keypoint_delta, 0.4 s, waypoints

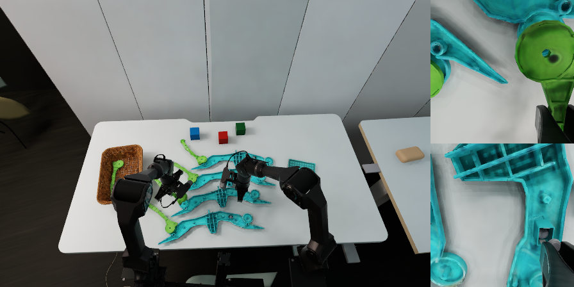R 102 1049 447, 0 100 -1, 21 1 98, 9. L -213 1034 431, -4 100 -5, -55 -7 -83, 14. Camera 1095, -1 83 56, 100 2 0

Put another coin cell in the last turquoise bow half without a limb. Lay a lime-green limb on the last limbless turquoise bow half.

R499505496502500511498499494 L499508497507500508492498484
